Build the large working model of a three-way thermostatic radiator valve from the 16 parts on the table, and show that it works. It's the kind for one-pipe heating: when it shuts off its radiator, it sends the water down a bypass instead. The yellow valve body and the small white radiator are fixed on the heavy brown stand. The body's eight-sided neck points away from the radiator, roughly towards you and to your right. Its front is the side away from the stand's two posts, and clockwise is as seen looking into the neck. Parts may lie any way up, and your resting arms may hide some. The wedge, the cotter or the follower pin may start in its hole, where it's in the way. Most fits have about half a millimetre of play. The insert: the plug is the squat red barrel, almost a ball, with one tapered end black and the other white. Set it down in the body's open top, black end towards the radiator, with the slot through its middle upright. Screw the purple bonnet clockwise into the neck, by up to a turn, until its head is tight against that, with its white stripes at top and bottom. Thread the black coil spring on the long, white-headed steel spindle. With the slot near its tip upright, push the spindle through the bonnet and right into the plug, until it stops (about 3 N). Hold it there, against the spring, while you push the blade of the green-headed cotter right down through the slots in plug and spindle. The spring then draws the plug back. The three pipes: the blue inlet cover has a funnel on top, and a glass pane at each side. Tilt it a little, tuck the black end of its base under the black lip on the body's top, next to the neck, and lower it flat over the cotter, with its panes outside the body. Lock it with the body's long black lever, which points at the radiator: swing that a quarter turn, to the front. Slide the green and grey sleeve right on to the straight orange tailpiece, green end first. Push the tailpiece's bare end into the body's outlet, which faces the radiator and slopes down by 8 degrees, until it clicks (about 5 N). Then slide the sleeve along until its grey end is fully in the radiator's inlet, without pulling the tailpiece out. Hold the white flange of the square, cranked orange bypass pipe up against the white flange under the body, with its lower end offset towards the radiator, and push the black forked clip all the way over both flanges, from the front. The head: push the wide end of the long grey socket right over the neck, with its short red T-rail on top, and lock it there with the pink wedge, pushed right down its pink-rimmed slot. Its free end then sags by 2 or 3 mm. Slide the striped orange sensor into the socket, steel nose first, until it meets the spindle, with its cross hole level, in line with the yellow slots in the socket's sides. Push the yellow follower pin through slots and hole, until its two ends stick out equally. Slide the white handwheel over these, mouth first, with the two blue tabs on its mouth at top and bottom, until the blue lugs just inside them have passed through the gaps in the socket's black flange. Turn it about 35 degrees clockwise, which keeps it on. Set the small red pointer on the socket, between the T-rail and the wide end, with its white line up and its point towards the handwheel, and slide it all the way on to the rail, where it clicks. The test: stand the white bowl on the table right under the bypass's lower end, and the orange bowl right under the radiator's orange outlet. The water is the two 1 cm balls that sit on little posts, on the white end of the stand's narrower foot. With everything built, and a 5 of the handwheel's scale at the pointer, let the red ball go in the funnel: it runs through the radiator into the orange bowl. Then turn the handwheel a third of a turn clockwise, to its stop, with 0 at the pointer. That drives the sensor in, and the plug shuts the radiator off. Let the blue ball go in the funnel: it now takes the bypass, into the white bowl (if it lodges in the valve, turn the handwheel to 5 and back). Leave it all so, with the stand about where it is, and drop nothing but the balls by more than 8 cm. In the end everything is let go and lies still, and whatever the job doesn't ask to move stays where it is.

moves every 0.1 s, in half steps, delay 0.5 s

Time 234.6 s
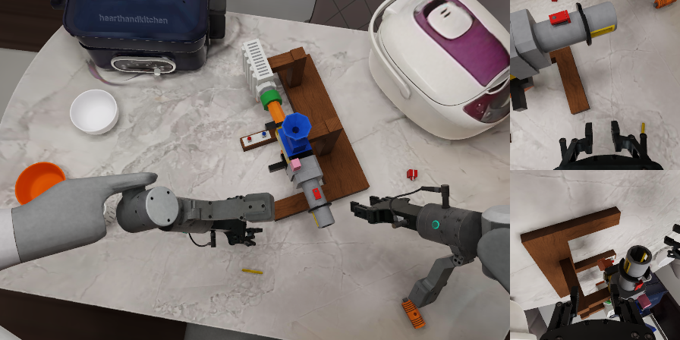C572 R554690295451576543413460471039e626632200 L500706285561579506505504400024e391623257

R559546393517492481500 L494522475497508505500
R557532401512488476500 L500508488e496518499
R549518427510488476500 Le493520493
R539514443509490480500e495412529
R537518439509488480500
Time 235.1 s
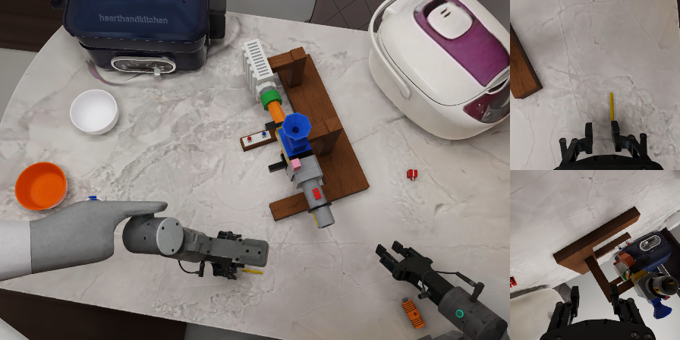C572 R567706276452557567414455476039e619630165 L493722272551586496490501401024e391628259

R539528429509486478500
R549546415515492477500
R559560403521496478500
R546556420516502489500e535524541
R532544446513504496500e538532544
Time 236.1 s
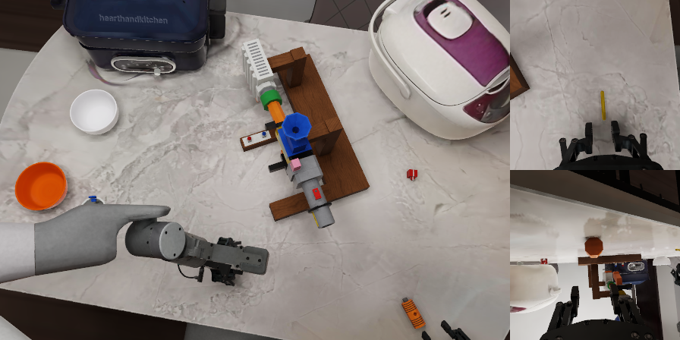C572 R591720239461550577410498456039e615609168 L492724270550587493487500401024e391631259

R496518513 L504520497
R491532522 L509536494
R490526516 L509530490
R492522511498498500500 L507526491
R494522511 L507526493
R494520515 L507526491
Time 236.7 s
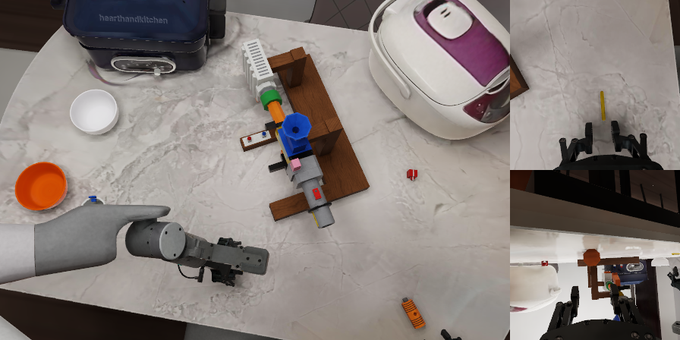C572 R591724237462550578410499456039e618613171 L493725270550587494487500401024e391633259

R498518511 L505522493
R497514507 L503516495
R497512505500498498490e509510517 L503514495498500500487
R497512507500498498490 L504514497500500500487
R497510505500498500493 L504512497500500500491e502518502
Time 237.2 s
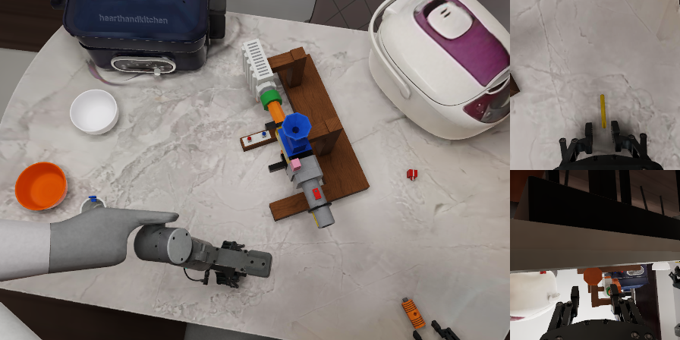C572 R589729240461550577411498455039e621618174 L494731269550587494487500401024e393635262

R497510505 L503512495e502518502
R499510504 L506512497
R498506502500500500470 L504508499500500500488
R498502502500500500470 L502504500500500500488
R500502500500500500477 L500502500500500502494
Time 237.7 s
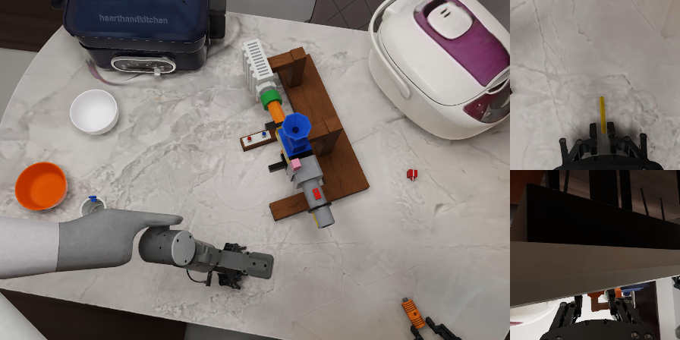C572 R589733242460550577411499455030e623621177 L495735268549587494487500401012e395638264

R500500500500500500477 L500500498500500500495
R500500500500500500477 L500500498500502500495
L500502498
hold
hold
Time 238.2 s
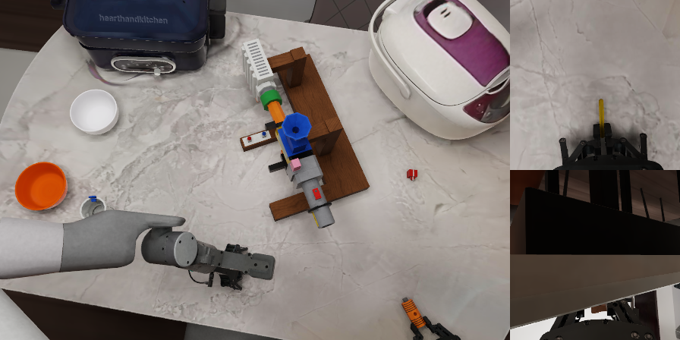C572 R588734243460550577411499455024e623623178 L496737268550587493488500401005e395639264

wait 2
R498480500 L500480500
R496458503498500502490 L502458502498498500495
R482444515493502517490 L521424515483488497495
R463444524487502533490 L537406528469478495495
R447446533484502541490 L548402545463472494495
R441452536481502546490e500486514 L552406544459470495495e519500519
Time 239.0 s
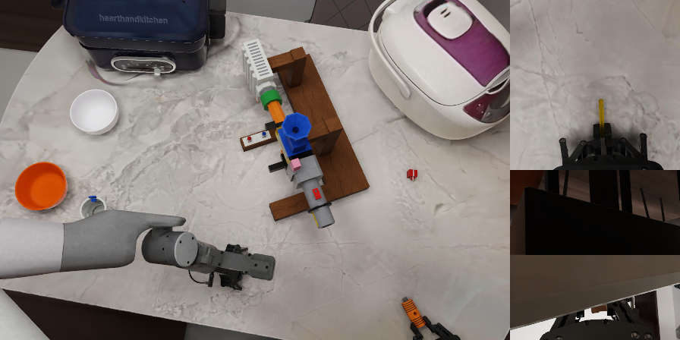C572 R588733243460550577411499454024e623622178 L496736268549587493487499401005e395639264

R435450539480502552490e505496519 L552408546457470495495e524508522
R429452538478502554490 L555408542454468493495
R428450542478502554490 L553412542454468493495
R428448544478500554490 L549414541456470493495
R430448544481500556490 L538436532469478495495
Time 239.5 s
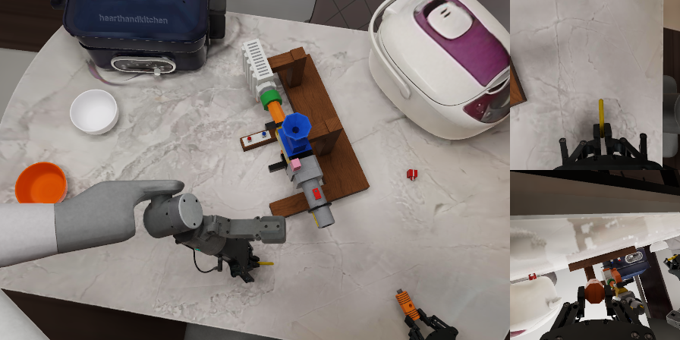C572 R579720249448546572415467459024e620615175 L504715273554581477507469405005e397635266

R430448544479502556490 L526454524481486497495
R430448544478502554490 L512476512492494499495
R428446542481502556490 L505490507e507476503
R428448542479502556490 L502496502e507474503
R428448540479502556490
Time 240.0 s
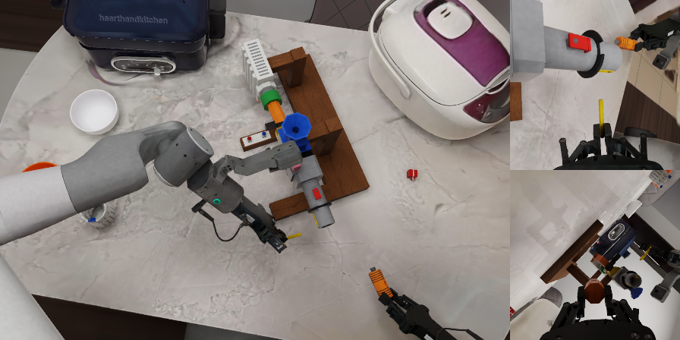C572 R563710258432532566439426472024e622618178 L515696281565567464526436428005e403635271

R444458531485500543490 L500496500
R459470521489498530490 L502496500
R480484511494500515490
R492494503 Le504484499
Le504484499
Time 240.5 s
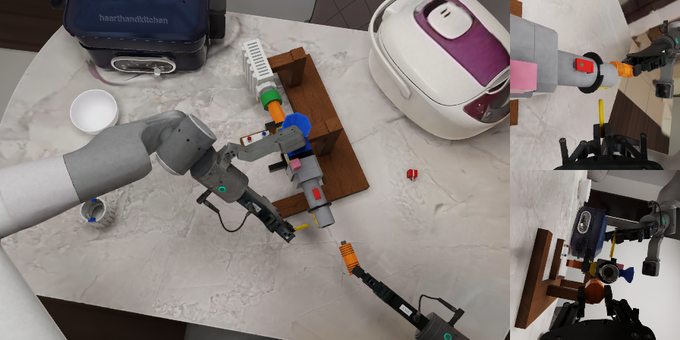C572 R546697269424508564483402492024e626628185 L517692283567564463528431433005e405631273

hold
hold
hold
R499498506
R498498511
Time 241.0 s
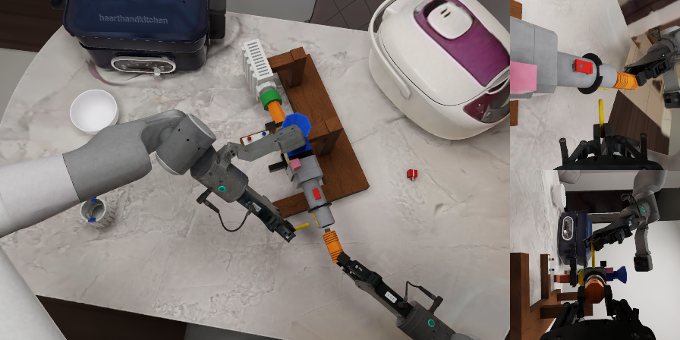C572 R539693272423499564501400499024e627634189 L517692283567564463528431433005e405630273

R496498513498502502490
R498498514
R499498508
R501500504
hold
hold
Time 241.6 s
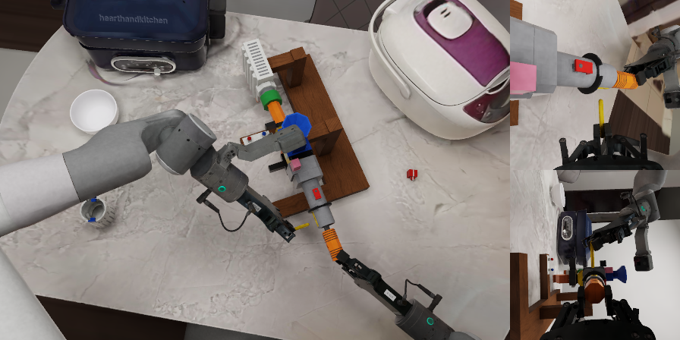C572 R539692274424498565502400500024e627635190 L517692283567564463528431433005e405629273

R500500502502498500490
R501502504506498499490
R499500506
R497500509
R496500511
R496500511
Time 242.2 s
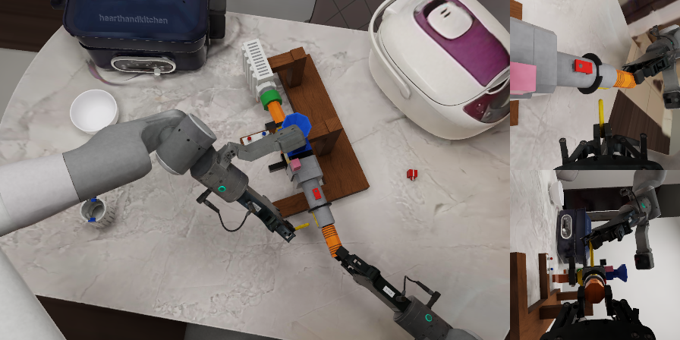C572 R539692275424498565502400500024e627636191 L517692283567564463528431433005e405629273

R499500506
hold
hold
hold
R496500513 L509498503
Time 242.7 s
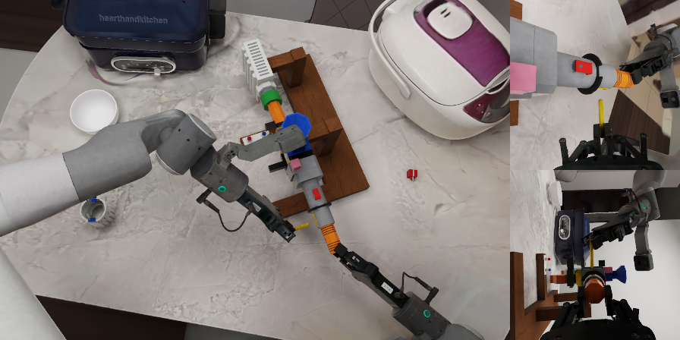C572 R538692277423497564502400498024e627637192 L517692283567564463528431433005e406629273

R492500524 L515498506502502502495
R493498517 L511500506
R494498513 L503498506
R494500515 L499500504
R493500517 L501500504e506482501
R495500509 Le506478501
R497500507 L499500504
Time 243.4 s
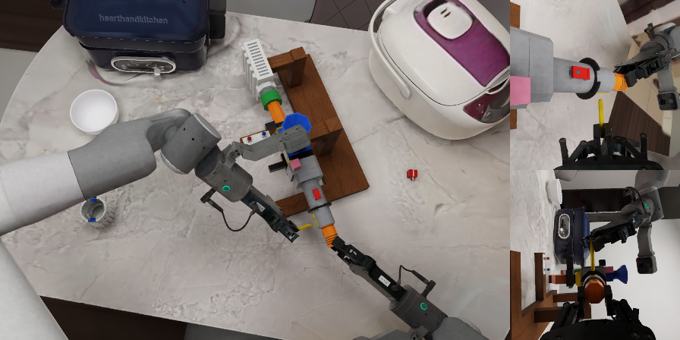C572 R537692280423497564502400498024e628639194 L519691283566565462528432432005e407629274

R496500511
R494498513
R494498513
R495500509
R499500504 Le504484499
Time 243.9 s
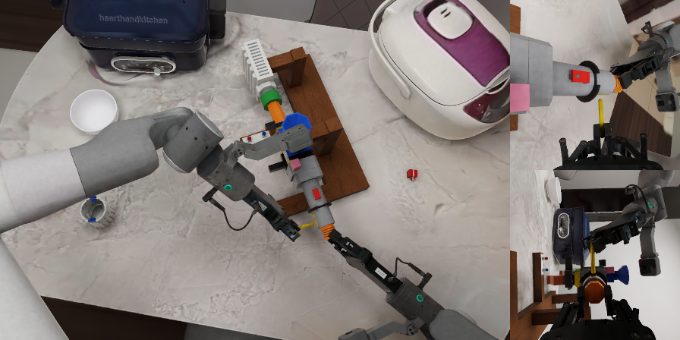C572 R536692283423497564502400498024e628641196 L519691284566565463528432432005e408626274

Le504484499
hold
hold
hold
L500502498502502498495
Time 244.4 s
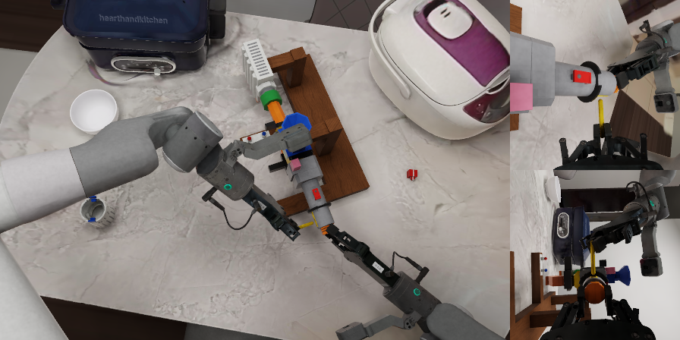C572 R535692285423497564502400498024e627643197 L520691284566565463528432432005e408626274

L500504498501502496495
hold
L498502498
hold
hold
hold
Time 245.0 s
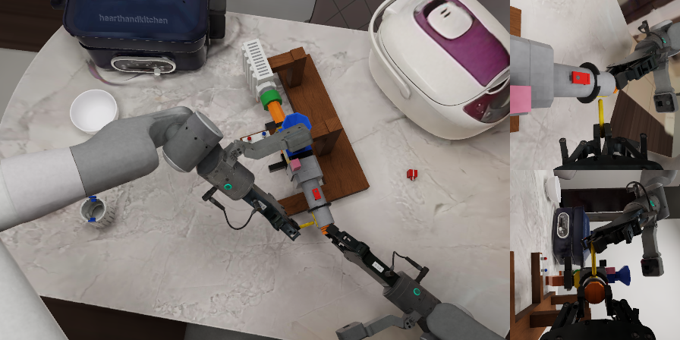C572 R535692285423497564502400498024e627643197 L520691284567564463527433431005e409625274

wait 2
L500502502
L502502502502500498495
L507502503
L509500503
L511500504
L513498504
L513500504
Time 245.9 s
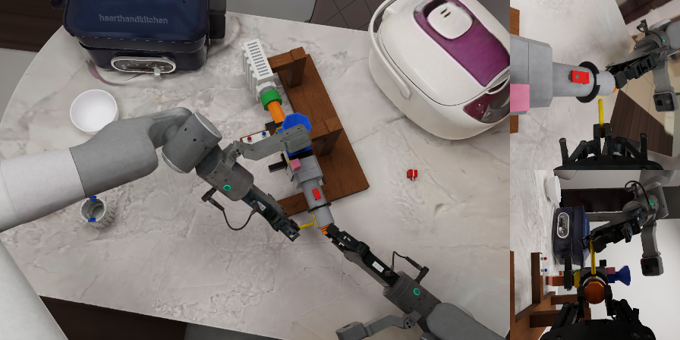C572 R535692285423497564502400498024e627643197 L520692284567564463526433431005e409625274

L513500504
L509500503e513492506
Le509492503
hold
hold
